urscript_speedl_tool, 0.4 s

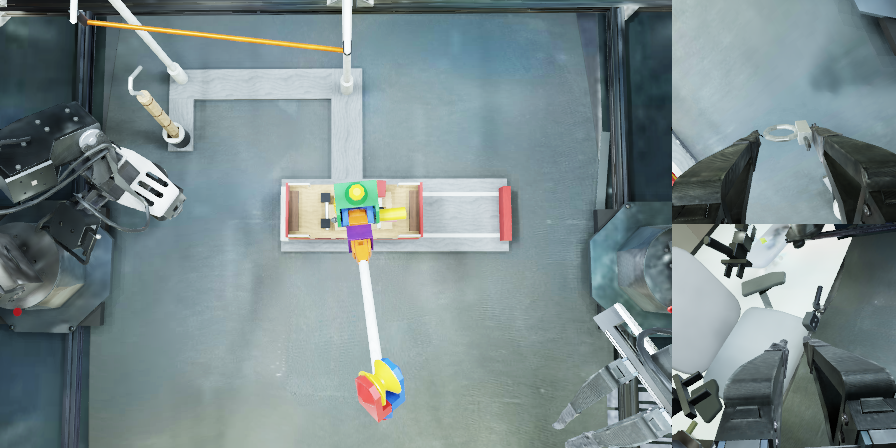R 213 529 -153, -73 38 -57, -44 37 82, 11. L -269 780 98, 8 96 -27, -84 21 49, 37. Camera 857, -2 100 8, 100 2 0

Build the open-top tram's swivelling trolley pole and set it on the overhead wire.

speedl(in_tool([0.068, 0.129, 0.160, -0.28, 0.58, 1.02]), a=5) # right
rq_move(171) # right
speedl(in_tool([0.030, -0.214, -0.105, 0.56, -0.20, 0.86]), a=5) # left
rq_move(255) # left
